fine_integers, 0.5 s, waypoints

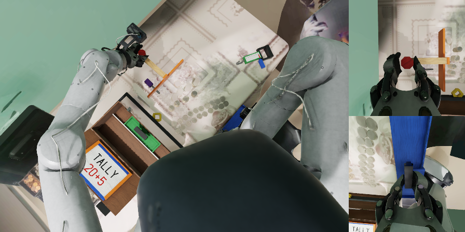R 180 -216 84, 14 -15 -98, -85 -53 -4, 19. L 606 14 137, 33 -58 -74, -87 -49 0, 30. Camera 190 20 1054, 15 -5 -99, -32 -95 0
17981,-21642,8391,26715,-14928,3081,1947,60626,1397,13673,22729,-13339,8771,3025

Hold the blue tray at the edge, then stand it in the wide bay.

17194,-22179,6319,26485,-15193,2973,0,60624,1404,13667,22731,-13339,8768,0
